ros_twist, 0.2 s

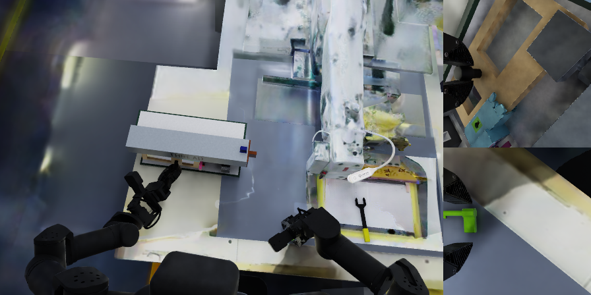R 300 -296 32, 0 2 -100, 77 64 1, 53. L 500 164 72, 85 -34 -39, -3 -78 63, 20. Camera 62 -41 1441, 37 2 -93, 9 -100 1

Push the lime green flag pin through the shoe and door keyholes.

right_twist: {linear: {x: -0.001, y: 0.001, z: -0.015}, angular: {x: 0.00, y: 0.00, z: 0.00}}
right_gripper: {position: 0.053}
left_twist: {linear: {x: 0.000, y: 0.000, z: 0.000}, angular: {x: 0.00, y: 0.00, z: 0.00}}
left_gripper: {position: 0.000}
